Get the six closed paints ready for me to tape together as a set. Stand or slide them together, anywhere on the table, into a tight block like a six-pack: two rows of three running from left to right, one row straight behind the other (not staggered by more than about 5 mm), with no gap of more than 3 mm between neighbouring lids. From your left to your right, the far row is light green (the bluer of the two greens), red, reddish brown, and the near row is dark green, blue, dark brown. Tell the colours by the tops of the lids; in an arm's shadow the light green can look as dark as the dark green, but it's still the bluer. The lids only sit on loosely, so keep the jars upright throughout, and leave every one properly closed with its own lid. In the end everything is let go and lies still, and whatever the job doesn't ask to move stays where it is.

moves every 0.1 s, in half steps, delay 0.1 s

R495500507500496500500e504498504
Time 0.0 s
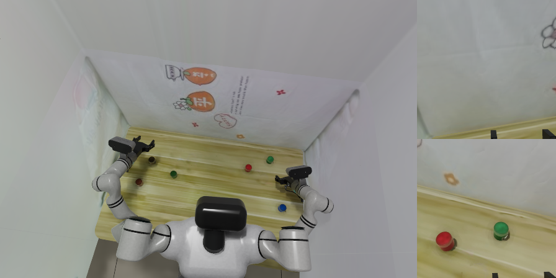C565 R588789337490582556598500518064e573751256 L423759372524557578595502470065e420748274

R476496524502486500500e519494510
R452494545502474502500e538488520
R437496554500464502500e555480533
R431500553496458498500e566470544
R434508544492458497500e573458551
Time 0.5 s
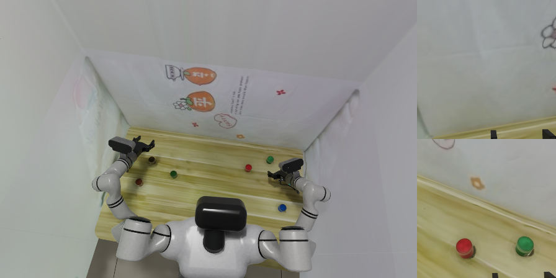C565 R574790347475583550591502542064e582747262 L423759372524557578595502470065e420748274

R449516531487460493500e576448557
R477526516483468490500e574436559
R509528509481478486500e568428560
R541526506478488484500e560422557
R565518510482496482500e551420551
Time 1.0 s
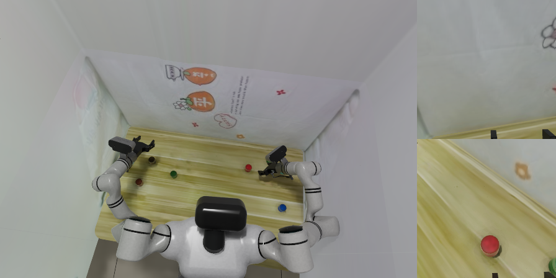C565 R567797350470591529577505563064e598734274 L423759372524557578595502470065e420748274

R584508512486504479500e540424542
R586498512490508481500e529434533
R572492513495508486500e520448522
R545492512497506492500e511468513
R519494508e505486506
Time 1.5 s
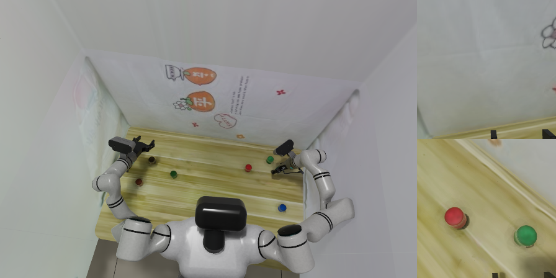C565 R586799351485597519580501560064e606718283 L423759372524557578595502470065e420748274

R502498504
hold
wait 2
R500500500500502500500e500500500
R496502502498508500500e498500504
R492504503496516498500e495502509
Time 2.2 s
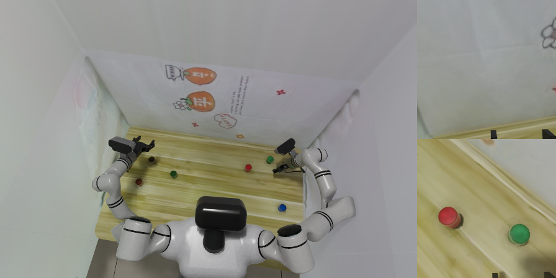C565 R586799352485597519582501557064e606717285 L423759372524557578595502470065e420748274

R488506505496520498500e491502513
R484508504494524501500e487504515
R482508506492530501500e486504519
R480510506492534499500e482502524
R480510506494534497500e482504522
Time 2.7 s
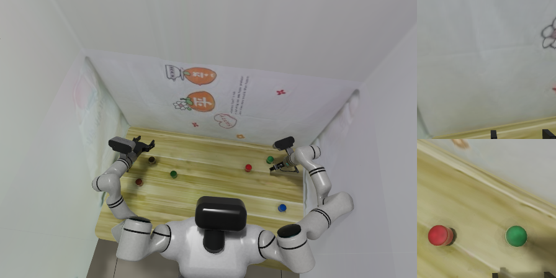C565 R583801353491598516595504532064e603717289 L423759372524557578595502470065e420748274

R481508508496534496500e482504522
R481506508496536498500e480502522
R481506508496534498500e480502522
R485506507498530496500e480500522
R487504507498526496500e482500518
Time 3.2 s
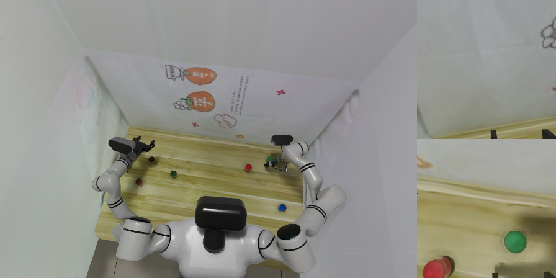C565 R580803355498599514600502498064e599718294 L423759372524557578595502470065e420748274

R489502507500522496500e483500516
R491502507500516498500e489500511
R492500503500508498500e493502507
Re496502502
hold
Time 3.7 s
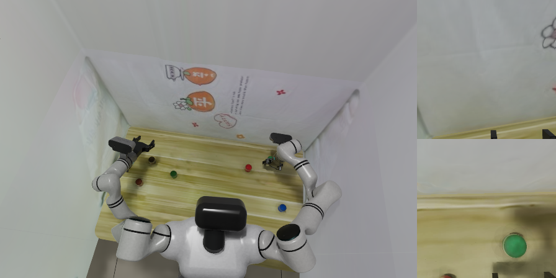C565 R578803356502599514599500485064e596718296 L423759372524557578595502470065e420748274

hold
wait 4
R501506510
R504512520
R502516526
R500516526
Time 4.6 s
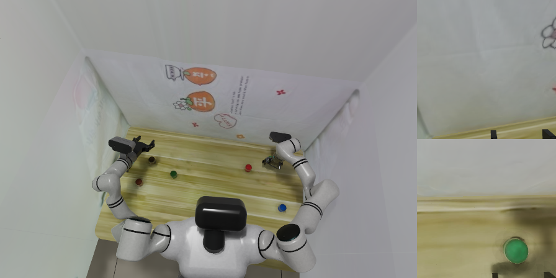C565 R579805359503599514599500485064e594718298 L423759372524557578595502470065e420748274

R500514526
R500512522
R498514520500500502494
R498518522500500502494
R500520524500500502488
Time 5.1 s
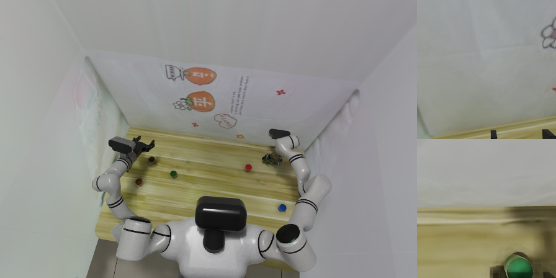C565 R580809365503599513599499485060e588718303 L423759372524557578595502470065e420748274

R496514518500500502488
R495506509500502500488
R494500505502500500488
R500500502502500500488
R504502500500500500488
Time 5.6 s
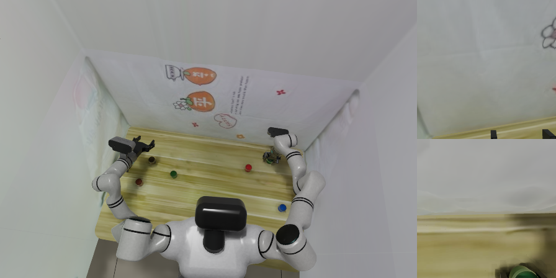C565 R578811367502599514599500486038e584718305 L423759372524557578595502470065e420748274

R506502497500502500488
R504500500500500500488
R504500500500500500494
R506500499500502500494
R497498492500502500494
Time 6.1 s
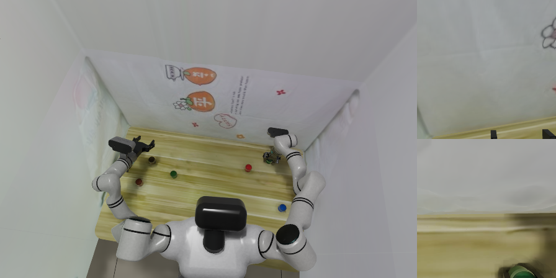C565 R579811367502599514599500486034e585718304 L423759372524557578595502470065e420748274

R490494483500500500504
R490496477
R492500477
R490502477
R488502477
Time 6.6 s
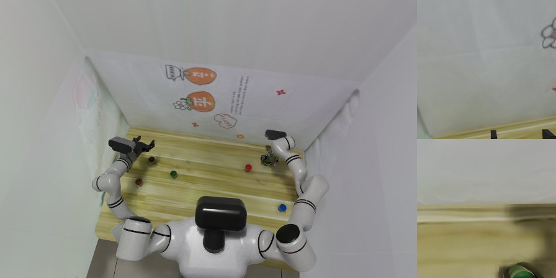C565 R574810363502599514599500486034e588720302 L423759372524557578595502470065e420748274

R490502477
R490500477
R490500475
R490502477
R488502477
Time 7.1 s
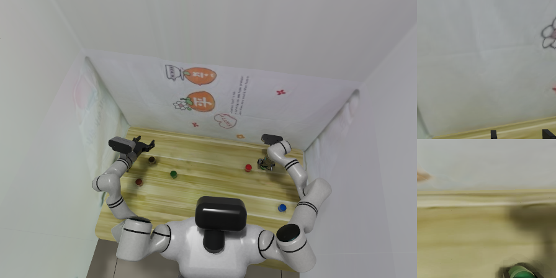C565 R569810357502599514599500486034e591722298 L423759372524557578595502470065e420748274

R486502477
R486502477
R486502475
R484502475
R482504476
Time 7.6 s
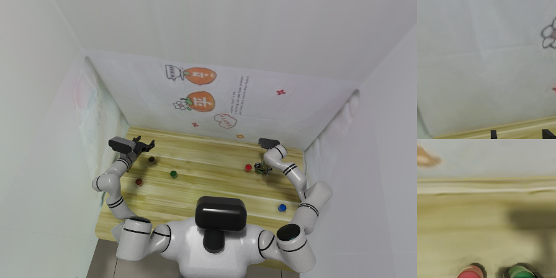C565 R565809352502599514599500485035e592723296 L423759372524557578595502470065e420748274

R482504478
R484502477
R484502477
R482502478
R480502478
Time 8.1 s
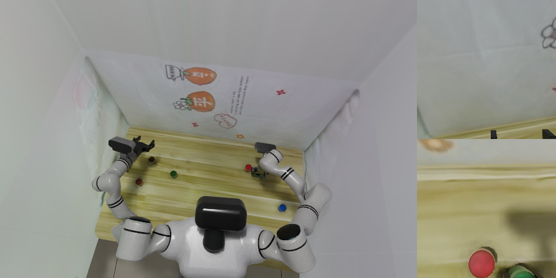C565 R560810346502599514599500485035e592725295 L423759372524557578595502470065e420748274

R480502478
R480502480
R476502484
R477502486
R475502488
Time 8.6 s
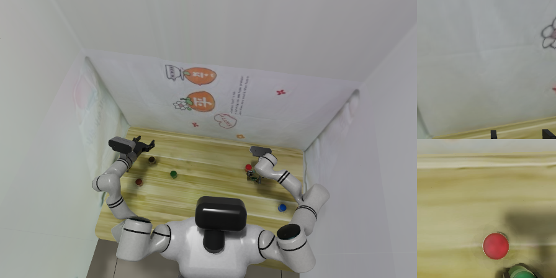C565 R554810342502599514599500485035e590727294 L423759372524557578595502470065e420748274

R473502492
R469500493
R469500493
R471500493
R471500493
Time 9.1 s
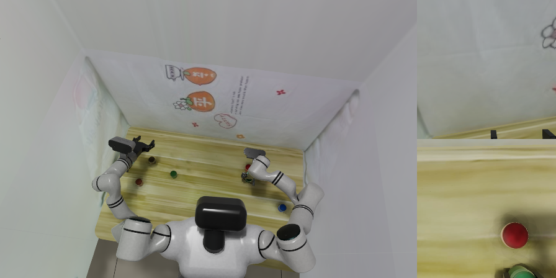C565 R547810340502599514599500485035e586729296 L423759372524557578595502470065e420748274

R471500493
R471500493
R471500493
R471500493
R471502493
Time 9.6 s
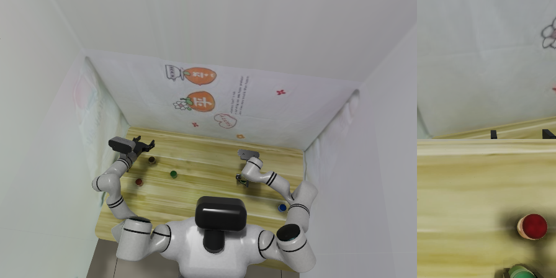C565 R540810338502599514599500485035e581730298 L423759372524557578595502470065e420748274

R471502493
R471500493
R473500492
R473502492
R473502492
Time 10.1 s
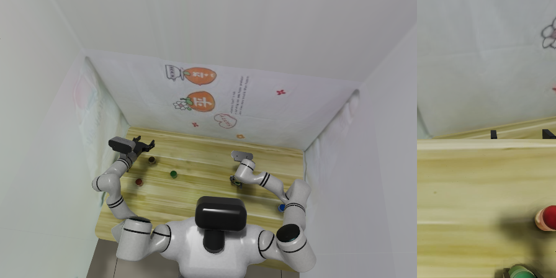C565 R532810336502599514599500485035e576731299 L423759372524557578595502470065e420748274

R473500492
R473500492
R471502493
R471502493
R471500493
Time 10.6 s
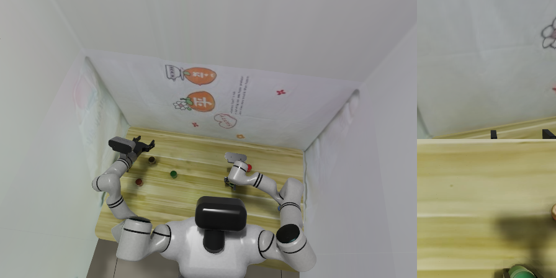C565 R526810335502599514599500485035e571732300 L423759372524557578595502470065e420748274

R473500492
R473502492e483490514
R473502492e483486516
R471500495
R473500492
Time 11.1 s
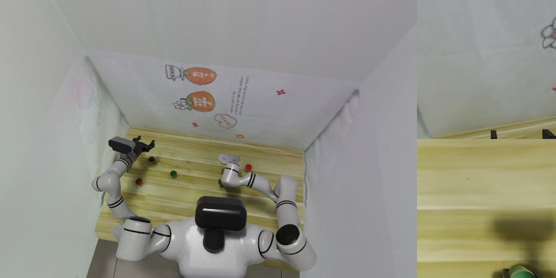C565 R518810333502599514599500485035e565731303 L423759372524557578595502470065e420748274

R471502491
R473502492
R473502492e479484514
R471502493e480480518
R472500497
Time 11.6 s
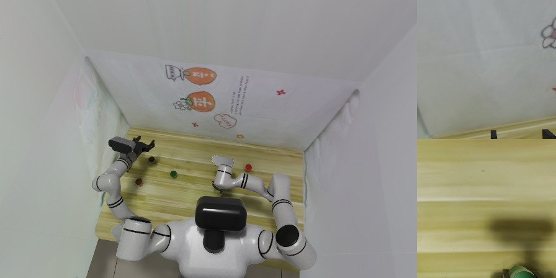C565 R511810331502599514599500485035e560729305 L423759372524557578595502470065e420748274

R473500494
R475502490
R477502494e483484512
R484502498e487478515
R488498499
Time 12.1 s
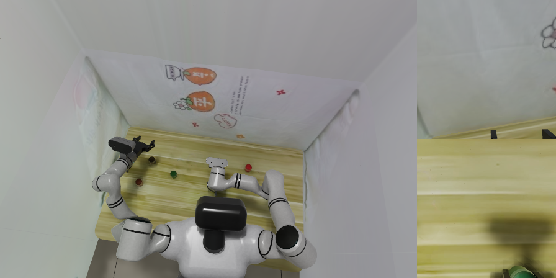C565 R505811329502599514599500486035e554727306 L423759372524557578595502470065e420748274

hold
R498502500
hold
Re501488508
R500500500500500500515e501488508
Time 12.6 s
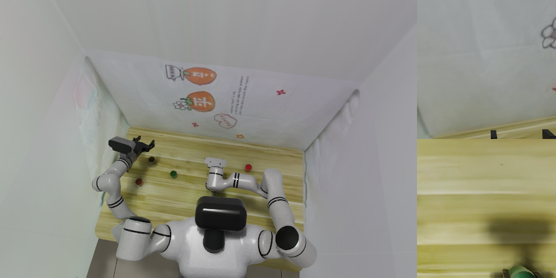C565 R504811329502599514599500486035e553725308 L423759372524557578595502470065e420748274

R502498504500502500515
R502500504500502500511
hold
hold
hold
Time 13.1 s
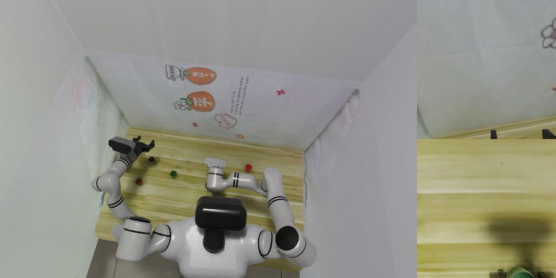C565 R504811329502599514599500485048e553724309 L423759372524557578595502470065e420748274

hold
R499492492
R496484482
R496480478
R498480480e503480512
R498480480e501476514
R499484488
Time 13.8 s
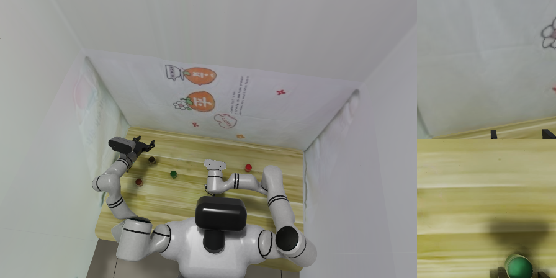C565 R503806324502599514599500484048e553722310 L423759372524557578595502470065e420748274

R501484488500498500508
R500480484500500500508
R498478482500500500505
R498476482e495476513
R499480486e495474513
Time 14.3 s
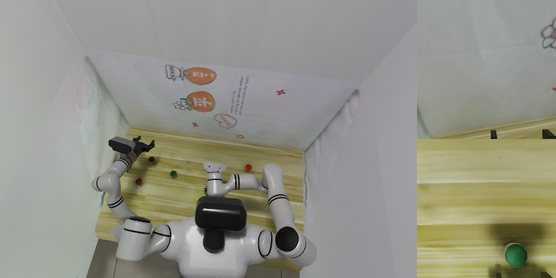C565 R502801320502599514599500485056e553719311 L423759372524557578595502470065e420748274

R500490496
hold
hold
hold
R509500507498502500500e506500501
R525502530496506500500e524500500
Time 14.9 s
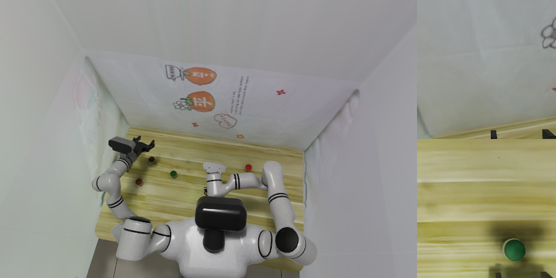C565 R503800320502599514599500485056e555717312 L423759372524557578595502470065e420748274

R551504555494514501500e544502500
R579506575490520501500e564504496
R606510580488524501500e575504491
R624512577488526501500e581502486
R633512564490524503500e581502480
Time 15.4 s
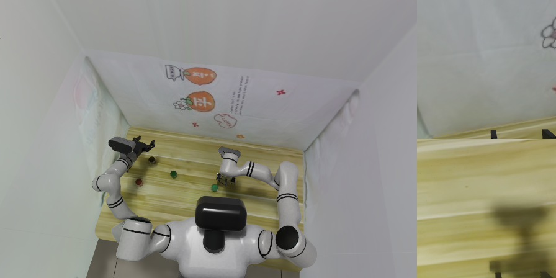C565 R523801337502600505596499472056e568717311 L423759372524557578595502470065e420748274

R625510548492522505500e574502477
R606510532494518503500e556500479
R566506516496512502500e533500487
R526502504498506502500e515500493
R504500500
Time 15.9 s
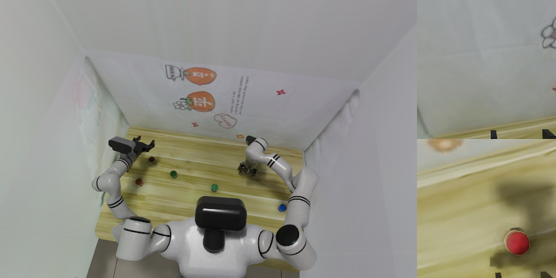C565 R545803345500600500592500460056e580717307 L423759372524557578595502470065e420748274

hold
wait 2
R503508510
R508514519
R508516521
R504516522
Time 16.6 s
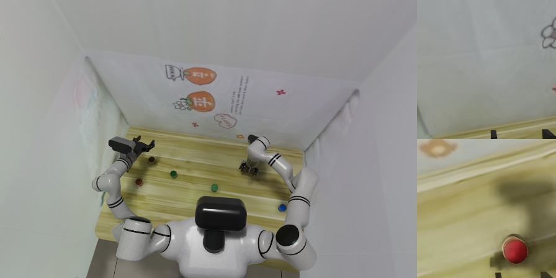C565 R547805348500600500592500460056e579717308 L423759372524557578595502470065e420748274

R504516522
R504516522
R502514518
R502516518500500500494
R502518518500500500494
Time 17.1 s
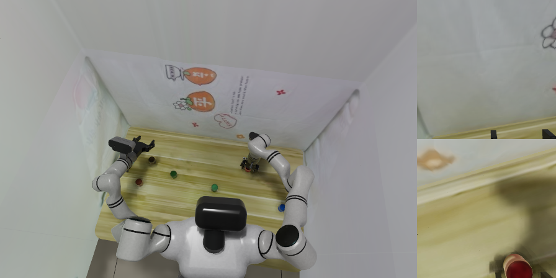C565 R549809353501600500592500460055e576718309 L423759372524557578595502470065e420748274

R501514514500500500493
R497506506500498502488
R494502501500498502488
R496502498500500500488
R498500498500500500488
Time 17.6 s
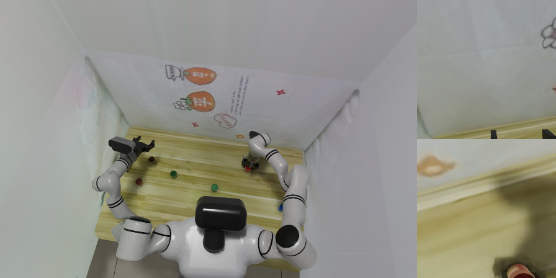C565 R549811355500600500592500460037e573718310 L423759372524557578595502470065e420748274

R498500498500500500488
R500502500500500500488
R502502500498500500494
R502502498498500500494
R491498491500486498494
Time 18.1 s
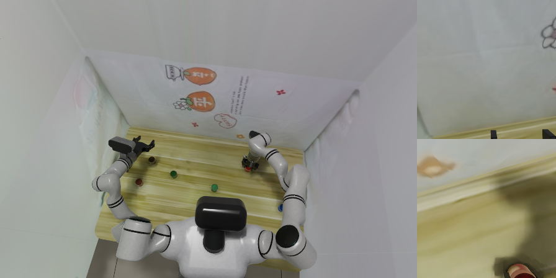C565 R549811355500600500591500459034e573718310 L423759372524557578595502470065e420748274

R482496484500472500504
R480498482500466500500
R484500481500466498500
R482500480500464498500
R482502480500464498500
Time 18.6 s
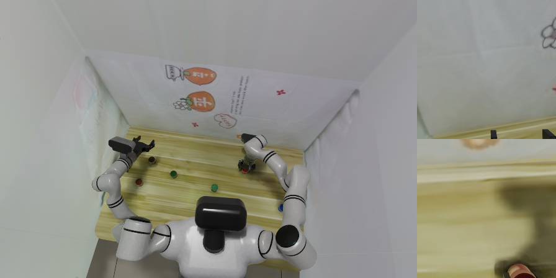C565 R543810351500600501599501488034e574718309 L423759372524557578595502470065e420748274

R482502482500466500500
R480502482498466500500
R480502480498464498500
R476502478500464498500
R474500480500464500500
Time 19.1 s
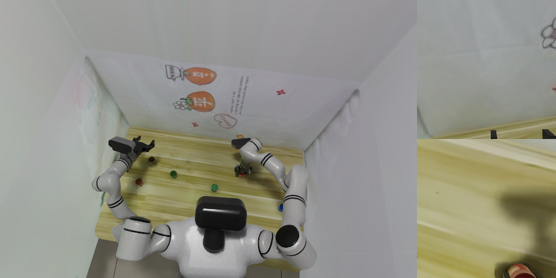C565 R539810347500600500599500517034e574718309 L423759372524557578595502470065e420748274

R478500482500464500500
R478500482500464500500
R476502480500464500500
R476502480500464500500
R474500480500464500500
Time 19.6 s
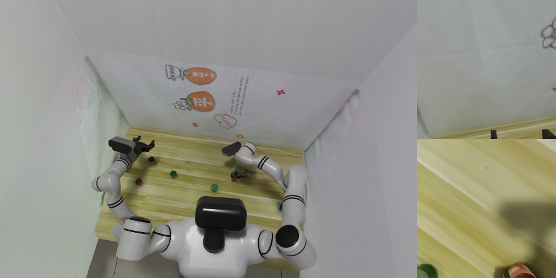C565 R533810342500600500586500551034e573719309 L423759372524557578595502470065e420748274

R474500482500464500500
R474500480500464500500
R474500480500464500500
R474500482500464500500
R474500482500464500500
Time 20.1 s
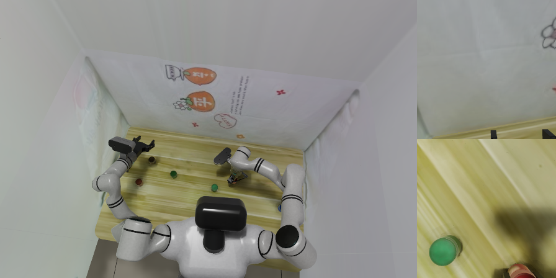C565 R528810338500600500567500574034e571718310 L423759372524557578595502470065e420748274

R474500480500464500500
R472502481498478500500
R472502483498492500500
R474502480500494500500
R478502480
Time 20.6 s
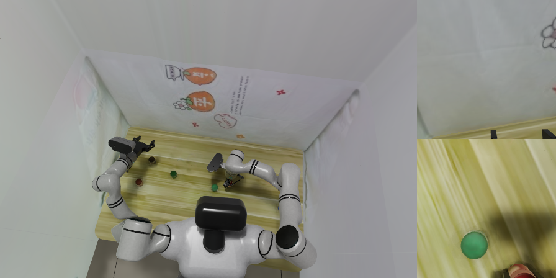C565 R520810334499600500551500586034e567719311 L423759372524557578595502470065e420748274

R476502482500494498500
R476500482500494498500
R476500482
R483502486
R483502488
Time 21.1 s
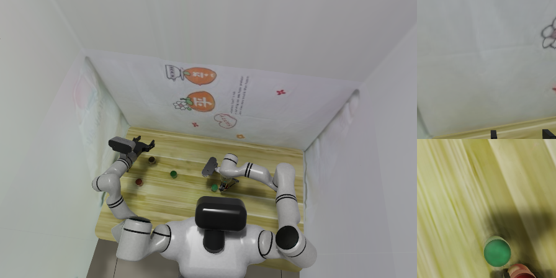C565 R515810329500600500549501587034e563719311 L423759372524557578595502470065e420748274

R487502491
R489502493
R493502495
R496502496
hold
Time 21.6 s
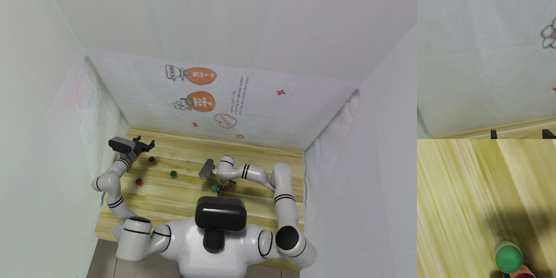C565 R512811328499600500549501587034e561720311 L423759372524557578595502470065e420748274

hold
R502500500502498500516
R502500500502498500516
R502500500500500500511
R504502502
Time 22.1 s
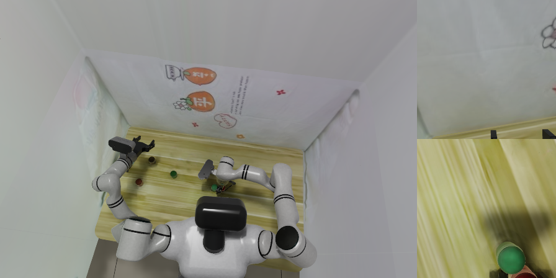C565 R512811328499600500548500588048e561720311 L423759372524557578595502470065e420748274

hold
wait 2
R510492495
R517484492
R521480492
R521480490
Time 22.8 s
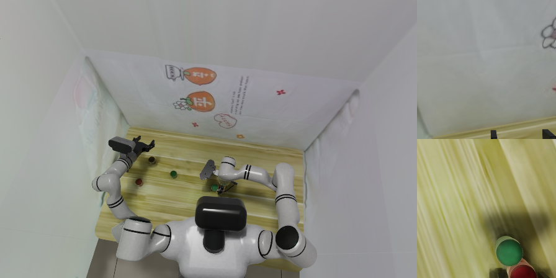C565 R515808326500600500548500588049e564719311 L423759372524557578595502470065e420748274

R519480490
R514484495
R512482495500500500507
R511478493500500500507
R515476493500500500505
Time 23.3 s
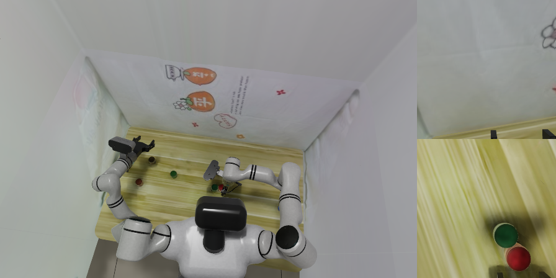C565 R518804325500600500548500588053e568717311 L423759372524557578595502470065e420748274

R515476493
R513480493
R508490497
R502496500
hold
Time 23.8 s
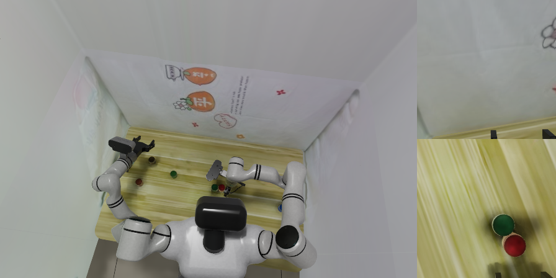C565 R521800323500600501548499588056e572716311 L423759372524557578595502470065e420748274

hold
R500498498e504502498
R504498498496500504500e513510491
R510500495495500509500e528522481
R520502496497502510500e539532470
R530502499497502512500e548540457
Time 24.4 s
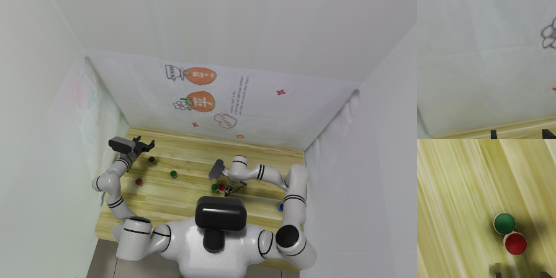C565 R522800323495600498547504588056e577720307 L423759372524557578595502470065e420748274

R544504502497504514500e555546445
R562506500499508514500e560548430
R580508498501510510500e559546418
R600510495501512506500e554544411
R617514485502516504500e551540399
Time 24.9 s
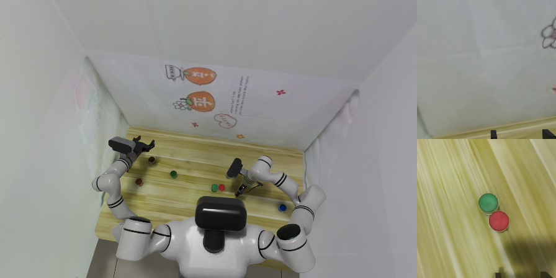C565 R539800323483599499550509586056e590730289 L423759372524557578595502470065e420748274

R634516471504518498500e546532389
R645518456501518492500e536524390
R645516442499518490500e526518391
R642512428497518486500e518510396
R631506419496516484500e511504405
